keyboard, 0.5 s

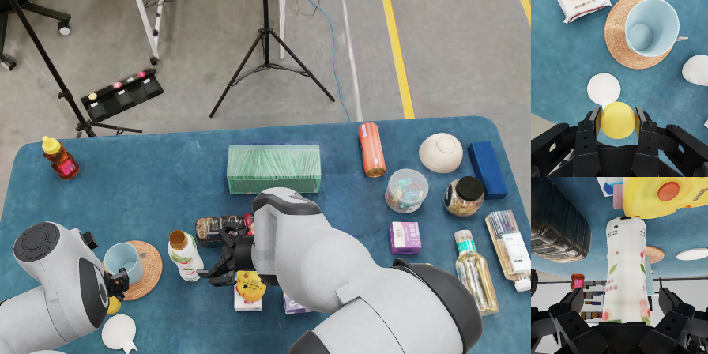R -162 1058 389, -85 49 18, -20 1 -98, 85. L -349 995 265, 2 100 -1, 87 -1 49, 38. Camera 1178, -2 87 49, 100 2 0

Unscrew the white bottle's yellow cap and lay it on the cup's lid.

R> d51 r53 s11 L> a6 f85 s6 x38
